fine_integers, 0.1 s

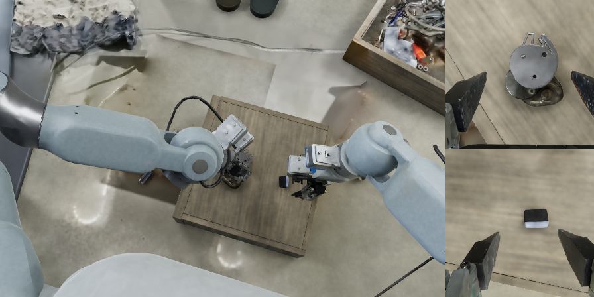R 366 -95 155, -10 33 -94, 97 26 -1, 60. L 375 58 184, 30 -17 -94, -50 -87 0, 81. Camera 108 6 1182, 27 8 -96, 29 -96 0
36604,-9529,15531,-17314,-22574,-2926,5958,37476,5794,18391,29102,-7765,5099,8095

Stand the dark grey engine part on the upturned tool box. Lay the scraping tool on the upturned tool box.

36032,-12619,18872,-17333,-22583,-3005,5980,36697,8736,21878,29082,-7782,5161,8199
